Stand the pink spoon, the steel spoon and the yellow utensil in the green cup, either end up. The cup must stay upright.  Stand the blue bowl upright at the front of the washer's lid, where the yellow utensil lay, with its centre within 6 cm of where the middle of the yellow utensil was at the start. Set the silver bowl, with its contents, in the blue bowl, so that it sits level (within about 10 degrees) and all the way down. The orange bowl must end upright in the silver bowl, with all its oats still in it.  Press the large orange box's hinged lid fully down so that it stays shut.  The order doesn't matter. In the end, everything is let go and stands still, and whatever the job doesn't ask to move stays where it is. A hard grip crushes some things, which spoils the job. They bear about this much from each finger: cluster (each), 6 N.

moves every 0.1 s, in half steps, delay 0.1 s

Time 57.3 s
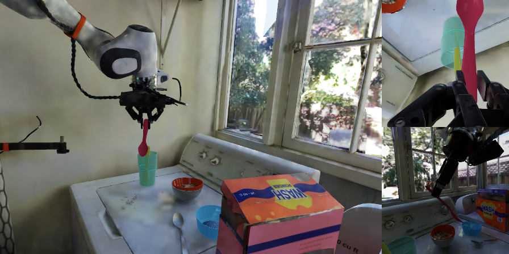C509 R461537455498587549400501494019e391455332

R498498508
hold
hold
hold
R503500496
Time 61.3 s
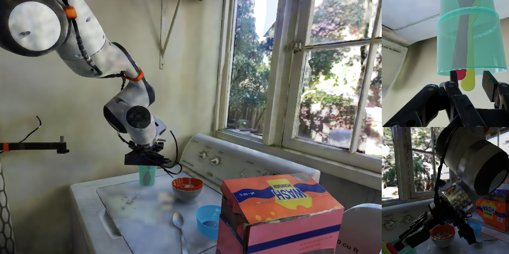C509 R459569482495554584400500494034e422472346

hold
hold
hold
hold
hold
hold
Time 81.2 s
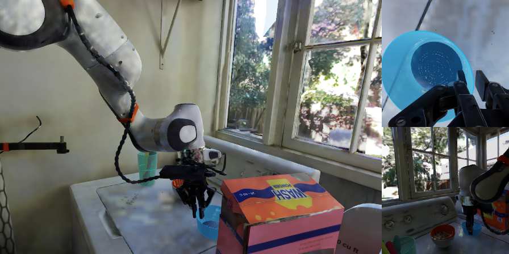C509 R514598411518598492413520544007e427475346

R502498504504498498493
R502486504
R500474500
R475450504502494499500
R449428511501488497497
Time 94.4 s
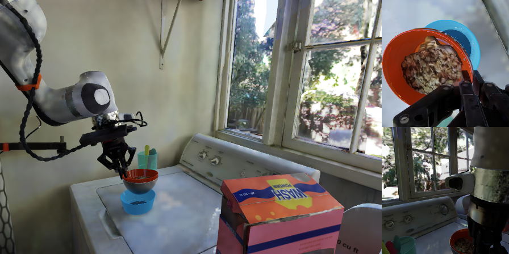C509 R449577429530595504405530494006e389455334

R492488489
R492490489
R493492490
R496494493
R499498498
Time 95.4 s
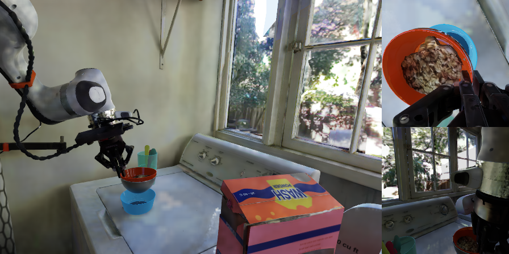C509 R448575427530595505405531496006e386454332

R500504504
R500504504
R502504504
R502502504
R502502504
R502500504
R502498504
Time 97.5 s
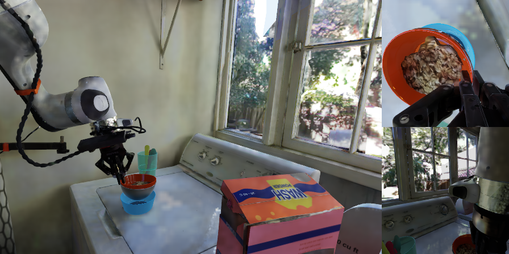C509 R448584428528596505404528494006e391456335

R503542496
R501532497
R501526497
R501518497
R501514497
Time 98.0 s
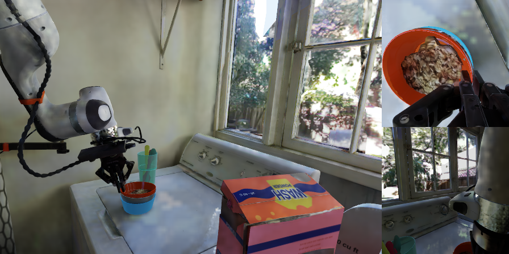C509 R448590428528596504404528494006e395457338

R502510499
R502508499
R501508497
R501506497
R501506497503502496532
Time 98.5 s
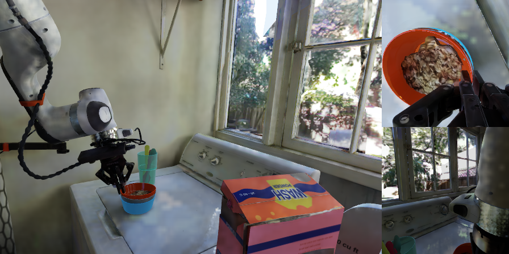C509 R448590428528596505404528494006e396458338

R501506497503502496532
R501506497503502496531
R500508496501502497522
R497506495499502498513
R495504496500502500505
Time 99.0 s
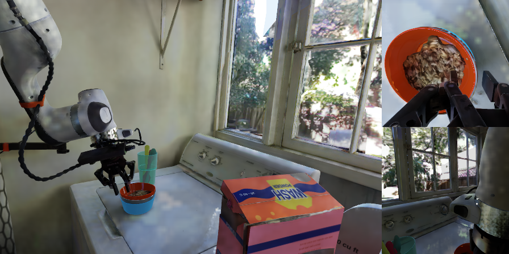C509 R448591428530595505405530495038e397458339

R496500497
hold
hold
hold
hold
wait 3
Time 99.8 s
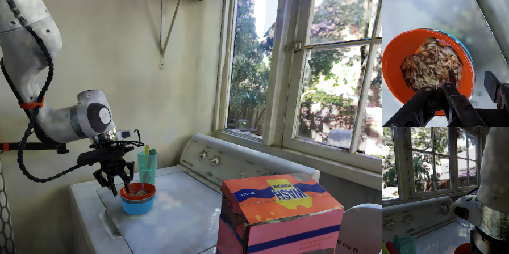C509 R448592428530595505405530495038e396458338

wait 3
R495484498
R492472498
R493438490500504500500
R493410483500508500500
R528388458503530501495
R559378437505548502495
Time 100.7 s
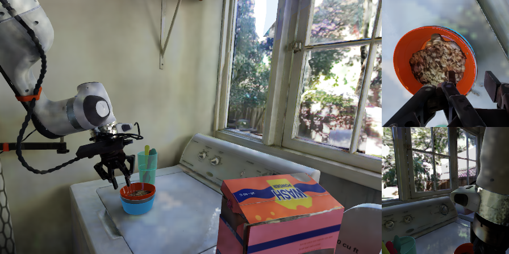C509 R449581428530595506405530504037e390456334

R589380419506562503492
R609386411509570504500
R617394413510578506492
R619402417513580507500
R619412421514582509493
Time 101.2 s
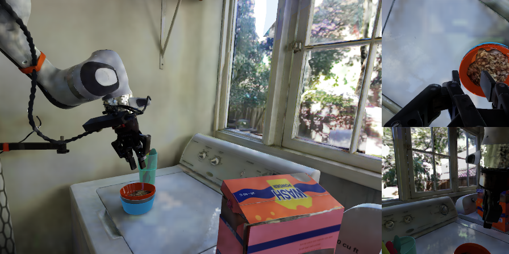C509 R471557410530595499419527552025e381453325

R620418423514582509500
R624424423515582510493
R627430424515580510500
R632440425515580510492
R638450427515580512500
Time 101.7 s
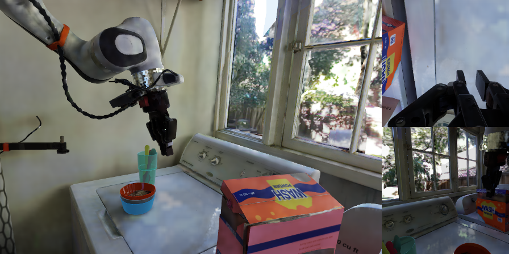C509 R492542394528596494452519586017e384453323

R645462428515580512493
R650470429516580514500
R654482428516578514493
R658488427516576514500
R657498428516574514494
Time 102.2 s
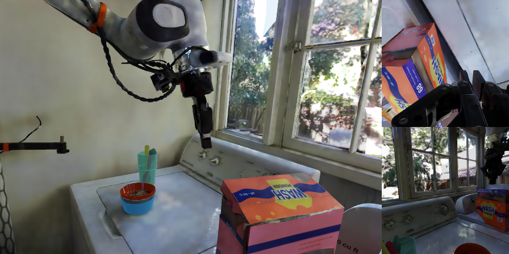C509 R518532376522597492500508600005e397456325

R658504430515572512500
R637512443514560513500
R621518454511550512500
R593522471508538511500
R574522481507530510500
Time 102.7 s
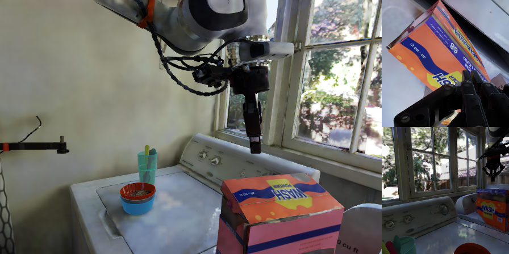C509 R540530362517598492537501593003e414461327

R549522494507518510490
R530520502505510509497
R518518504505504509497
R511518503502502508500
R506520503502502508500
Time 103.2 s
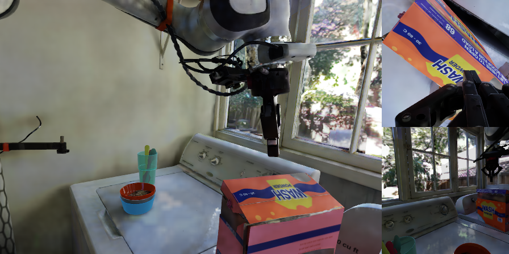C509 R546530361516598493544500590000e421465328

R506522503502502508500
R506520503503502505500
R508514502
R504508500
hold
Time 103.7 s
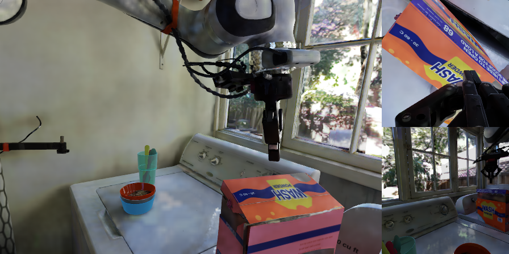C509 R547533361513599493545500589000e423467328

R498496501
R496494500
R496496500
R495498498
R495500498
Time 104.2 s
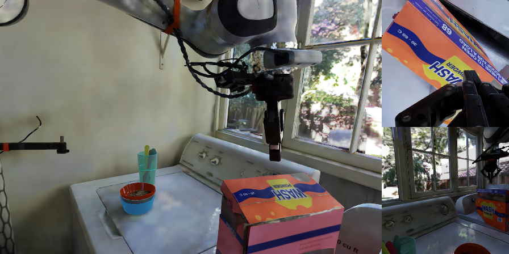C509 R547533361513599494545500589000e424467328

R496500497
R496500497
R495500498
R495500498
R496512497
R495522496
R497536495
R500544496
R503546496
R504544498
R504546498
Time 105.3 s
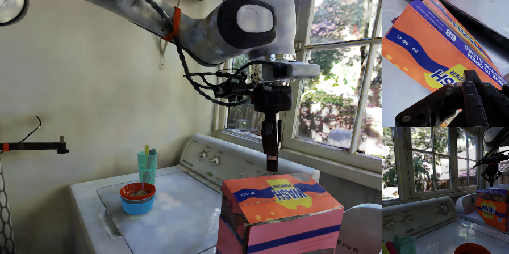C509 R546540360511599493545501589000e424467328

R504550500
R506546499
R506544499
R509536500
R509530500
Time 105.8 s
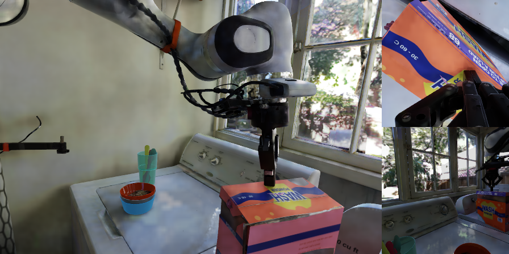C509 R545548360511599494545501589000e424467328

R512526501
R512524501
R512522501
R513520500
R513516500
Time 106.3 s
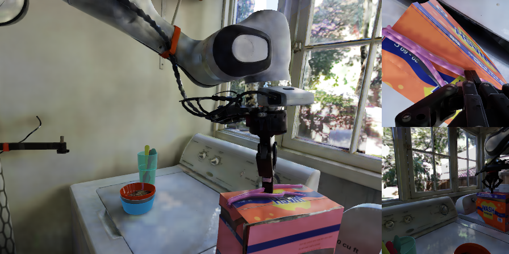C509 R545551360511599494545500589000e424467328

R513514500
R513514500
R513514500
R513514500
R512514501
R509514500
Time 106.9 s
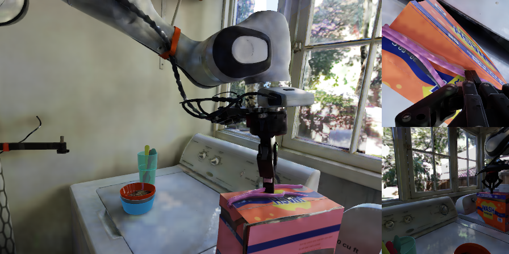C509 R546551361512599495545499589000e424467328

R506514499
R505514497
R504514498
R504514498
R504514498
R504514498
R504514498
R504514498
R504514498
R504514498
R504500498
R504486498
R501454506498500501525
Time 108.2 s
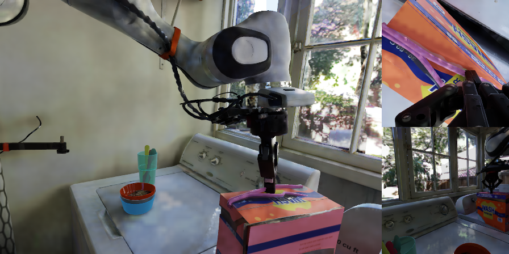C509 R546551361513599495545499589000e424467328

R497424515498500501525
R490400528496500502540
R483386541496500502540
R480398540496500502540
R480416531496500502540
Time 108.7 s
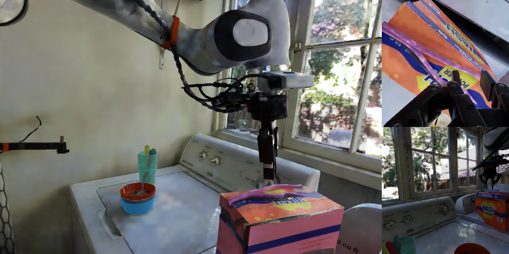C509 R546540366513599495545499589037e423467329

R484440513496500502540
R488458502496500502538
R488468495496500502530
R488472495496500502521
R488472495496500502512
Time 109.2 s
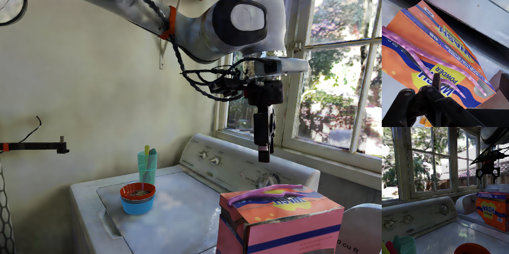C509 R545536368513599495545498589081e423467329

R488472495
R491474496
R492480498
R496488500
hold
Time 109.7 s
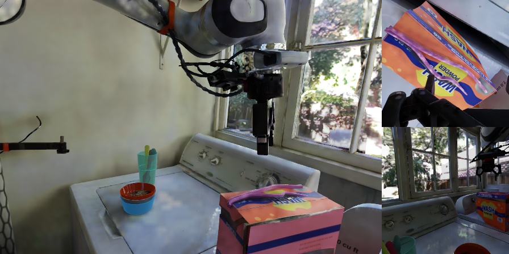C509 R544532367513599494545500589084e422467329

hold
R500506500
R500506500
R500506500
R500504500
R500504500
R500504500
R502504499
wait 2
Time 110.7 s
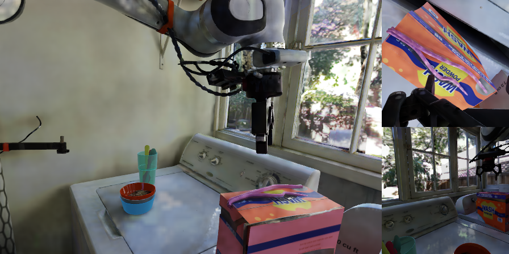C509 R543532367512599493545500589084e422466329

hold
hold
hold
hold
hold
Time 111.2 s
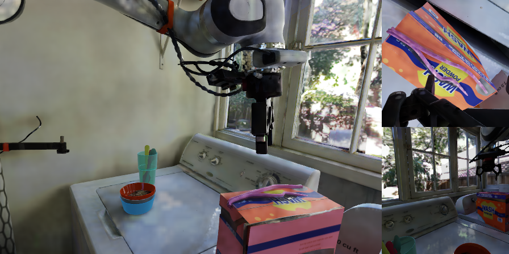C509 R543532367512599493545500589084e422466329

hold
hold
hold
hold
hold
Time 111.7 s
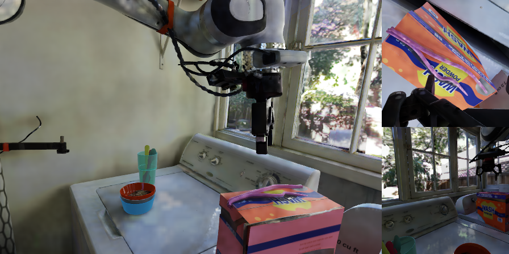C509 R544532367513599493545500589084e422466329

hold
hold
hold
hold
hold
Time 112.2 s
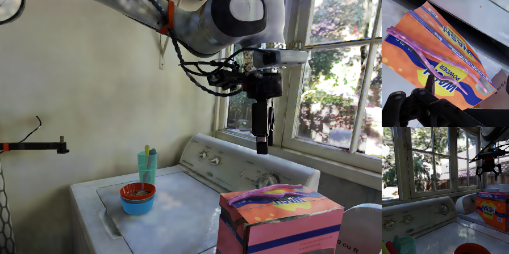C509 R544532367513599493545500589084e422466329

done
